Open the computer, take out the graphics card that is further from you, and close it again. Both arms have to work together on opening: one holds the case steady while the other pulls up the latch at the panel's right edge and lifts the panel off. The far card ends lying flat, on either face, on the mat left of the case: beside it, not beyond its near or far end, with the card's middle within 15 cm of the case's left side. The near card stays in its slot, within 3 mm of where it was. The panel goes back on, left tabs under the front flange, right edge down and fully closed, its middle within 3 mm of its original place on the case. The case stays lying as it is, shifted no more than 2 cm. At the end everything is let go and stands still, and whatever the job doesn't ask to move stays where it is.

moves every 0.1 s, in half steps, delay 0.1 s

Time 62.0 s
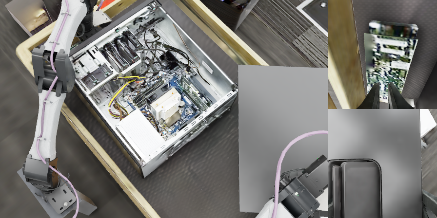C570 R594740278549587502494506400075 L430783420480598501566514426009

R506496505 L506564474477502485500
R506496505 L504562472475502483500
R508496504 L505564469474502482500
R506496505 L509560469474504482508
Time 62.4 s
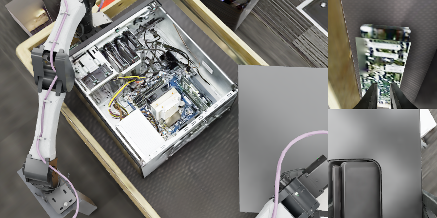C570 R594740278549587502494506400075 L431785419486599497566507425013

R506496505 L514554468475504479508
R506496505 L509536471481504481514
R506496505 L503520480485502483510
R506496505 L497504485492502486515
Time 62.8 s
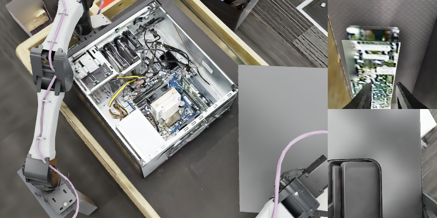C570 R594740278549587502494506400075 L432787416494599491565497424030

R506496505 L496480495498500487510
R506496505 L498484494499502488506
R506496505 L502486496499502491500
R506496505 L505494494498502494500
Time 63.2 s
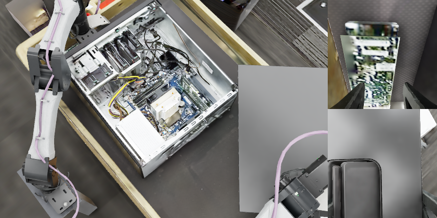C570 R594740278549587502494506400075 L431785416497600492566496425040

R508496504 L504500492496502495500
R506496505 L504504492496502495500
R508494507 L504504492495502494500
R508494507 L502504493496500495500
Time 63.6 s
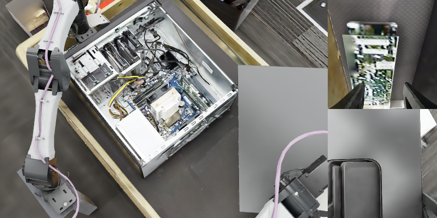C570 R594741278549587502494505400075 L432785416498600492565495424040

R509494506504500495490 L501504494
R509494506504500495490 L499504496
R508494507504500495490
R508492507504500495490
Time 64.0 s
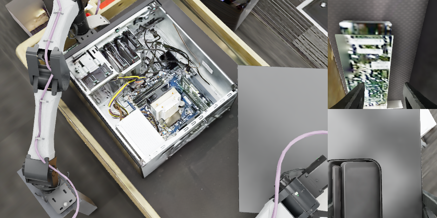C570 R594741277549587501494505400075 L432785415500599490565493424040

R509490506505500494490
R509490506505500494490
R510490507505500494490
R510484510505500494490
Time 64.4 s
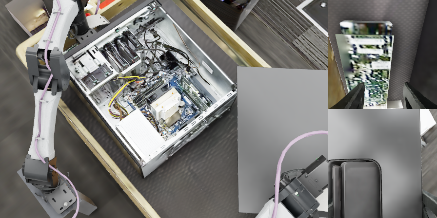C570 R593742277548588501494504400075 L432785415500600490565492424040

R511482509507500492490
R511480509507500492490
R491482531507494492490 L494470499506500495500
R470482554508488494490 L489442498513502488500
R451484573510484493490 L484414499520502483500
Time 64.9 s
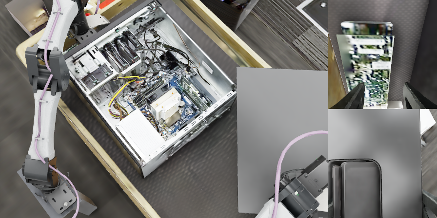C570 R593742278548588501494504400075 L432784415501600491565492424040

R452484570511482495490 L488422507519502486500
R443484571509480496490 L491426509521502485500
R441474565511480495490 L497440502515504484500
R440466566512480493490 L495438496514504482500
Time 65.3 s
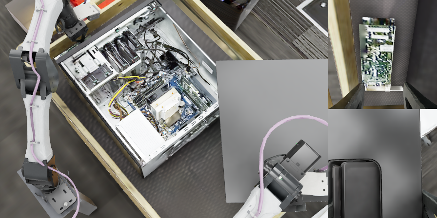C570 R585745288546588504503503400075 L428769415508600503565497424040

R455464550514486492490 L496448501514504485500
R453462554514484492490 L493440498515504484500
R449462559515482494490 L495436496515504484500
R442464567515482494490 L494430495516504481500
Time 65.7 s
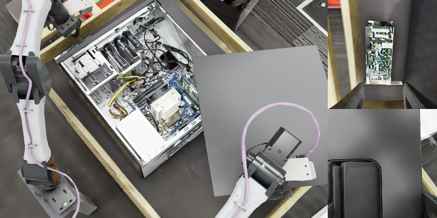C570 R576745296545589508512503401075 L426758415515598511565498424040

R452464557515484494490 L495446496513504483500
R446464562515482494490 L494452485511504485500
R442466562514480492490 L493454473511506487500
R437466566514478492490 L490454463509506486500
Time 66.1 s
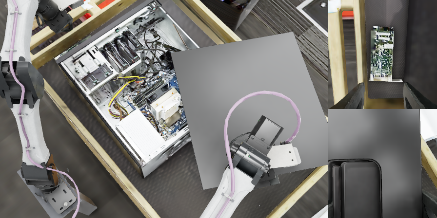C570 R568745304544589513521504402075 L423749413522596518564499424040

R451466555514482492490 L494460475510504490500
R446468554512482493490 L491472467509504491500
R443468554514482495490 L489486454505504494500
R435468560514480495490 L482494439502504493500
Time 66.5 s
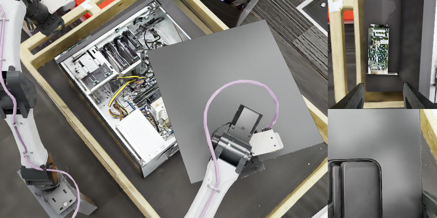C570 R558745312543589518530504405075 L421741406526594521564500423040

R449468549514484495490 L484490457505504494500
R441468551514482495490 L484488457508504494500
R435470553514480495490 L483494450506504495500
R430470556512478496490 L480500433504504495500
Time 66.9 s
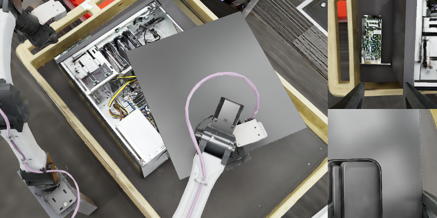C570 R547745318541589522540504408075 L416739394528593522564499423040

R444470548512482496490 L485496452504504495500
R439470549512482496490 L486494453505504496500
R437472549512482496490 L486498446502506496500
R431472551513480498490 L480504433499506496500
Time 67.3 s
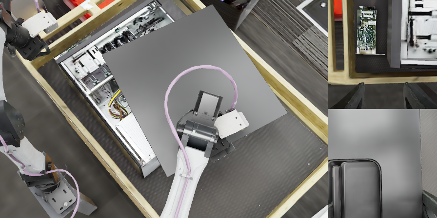C570 R537745323539589526548505412075 L413737385529593525564501423040

R441472545513484498490 L484500445499504496500
R445472543513484498490 L496502468499506496500
R454474539513486498490 L506508488498506494500
R462474535513488498490 L507516500495506494500
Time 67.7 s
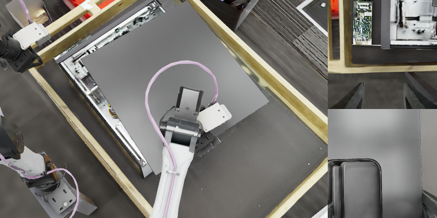C570 R526745327536589529556505417075 L409735377529592527564502423040

R468474534513490498490 L506516501495504496500
R472474533513492498490 L507514502495502496500
R475474530513492498490 L507516502495502496500
R478474531513492498490 L506514501495502496500
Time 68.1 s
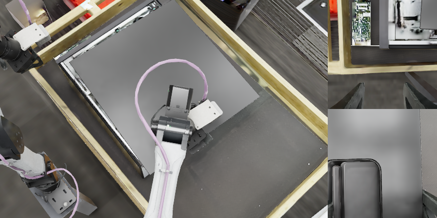C570 R521745329535589531559505419075 L410735377529592526563502422040

R480474530513494498490 L504514502
R481474531513494498490 L502510503
R481474531513494498490 L502508503
R484474529513494498490 L501504502
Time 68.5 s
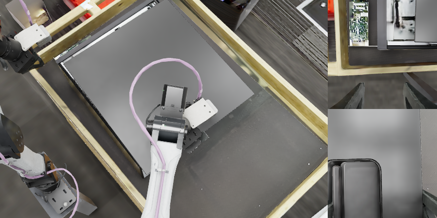C570 R519745329534589531561505421075 L410736377531592525563500422040

R490476527512496499490
R494478526512496499490
R498478524512498499490
R498482524512498499490
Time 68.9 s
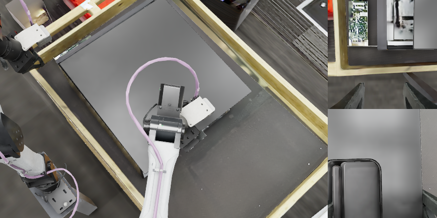C570 R518744330534588533562505421075 L410737377531592524563499422040

R498482524510498497490
R497484522509498499490
R498486521509498499490
R499496518507498500490
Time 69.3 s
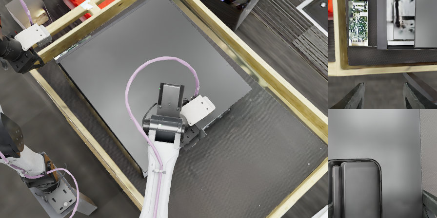C570 R518741331534587535562507422075 L410737377531592524563499422040

R499508513
R500512510
R500512510
R500512510
R500510510
R501510512
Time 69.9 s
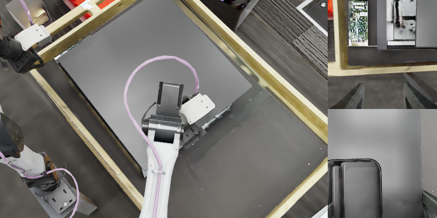C570 R517741332534587536562508422075 L410737377531592524563499422040

R501506512
R501502514
R501498514
R502494516507500500490
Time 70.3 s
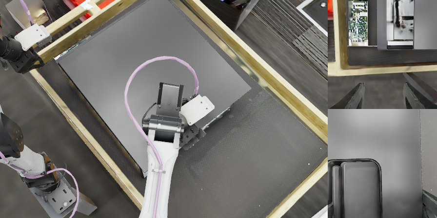C570 R517743331534588534562506422075 L410737377531592524563499422040

R502490516507500500490
R502490516509500499490
R502488516509500499490
R502486516509500499490
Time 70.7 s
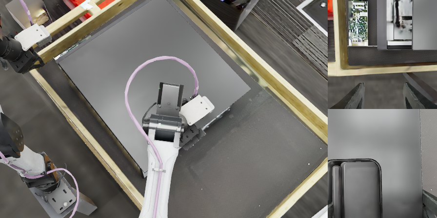C570 R517743331534588534562506422075 L410737377531592524563499422040

R502486516509500499490
R501492514506500498490
R501496514503500498490
R499500513500500497490
R499504513499500496490
R500502510498500494490
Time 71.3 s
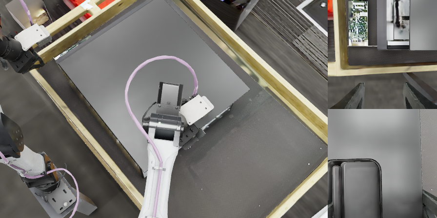C570 R517745332533588532563505422075 L410737377531592524563499422040

R502496506498502494490
R504492505497502492490
R506490505499502491490
R510490503499504491490
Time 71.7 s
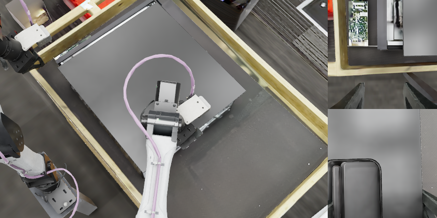C570 R515748332533590529563501423075 L410737377531592524563499422040

R513490501497504490490
R514490499496504488490
R514490499496504488490
R514490495496504488490
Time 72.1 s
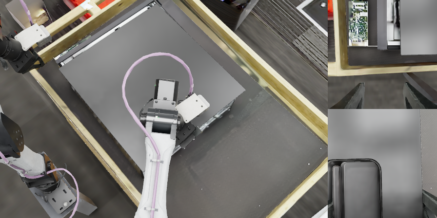C570 R515749333535590528564499423075 L410737377531592524563499422040

R512492493497504490490
R512492493496504491490
R512492493496504491490
R512492493497504492490
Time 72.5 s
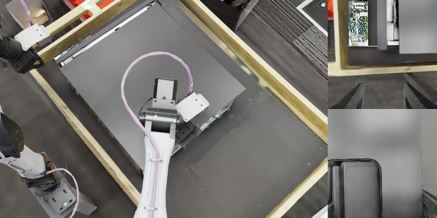C570 R516748333536589527564498423075 L410737377531592524563499422040

R511496492497504492490
R511498492498502494490
R509498491
R509498491
R509498491
R507498492
R507498492
R507500492
R507500492
R507500492
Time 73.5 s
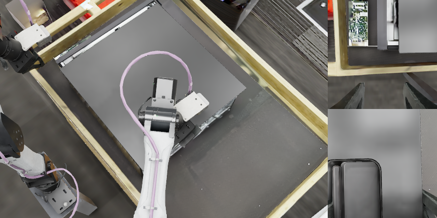C570 R516748333537589527563498423075 L410737377531592524563499422040

R507498492
R507498492
R505498494
R505498494
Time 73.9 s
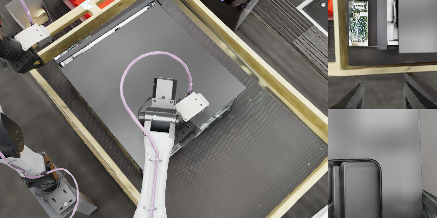C570 R516748333537589528563498423075 L410737377531592524563499422040

R505498494
R505498494
R504498495
R502500493
R501500494
R501500494
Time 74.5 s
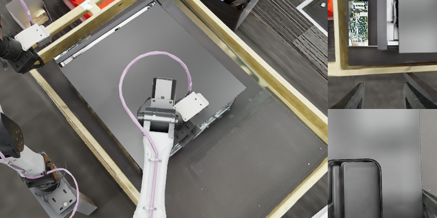C570 R516748333538588528563497423075 L410737377531592524563499422040

R501500494
R501500494
R501500494
R501500494
R501500494
R501500494
R501500494
R501502494496502501490
R501502494
R501502494
R501504494496504501490
R497506502
